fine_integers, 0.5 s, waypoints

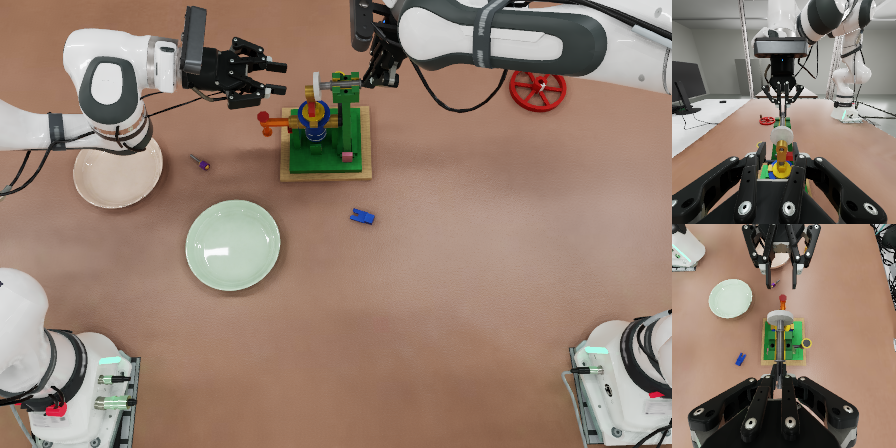R 486 -48 249, -1 34 -94, 100 1 -1, 12. L 489 117 254, -1 -97 -25, -100 1 1, 45. Camera -66 13 1039, 33 1 -94, -2 -100 -2
48623,-4777,24932,-20203,-20392,-3445,1173,48931,11737,25398,13836,-13919,10660,4548

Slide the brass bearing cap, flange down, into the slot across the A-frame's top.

48638,-4823,23830,-19891,-20013,-3677,22,48940,11740,25398,13828,-13903,10667,4549
